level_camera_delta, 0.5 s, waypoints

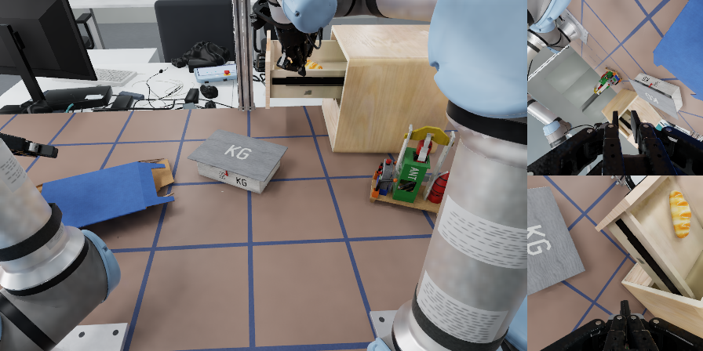R 95 312 771, 24 89 39, 64 -45 62, 0. L -456 383 527, 94 32 11, -31 68 66, 19. Camera 644, 0 65 76, 100 1 0

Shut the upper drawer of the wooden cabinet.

R354502585537530491501 L420513441584488538501
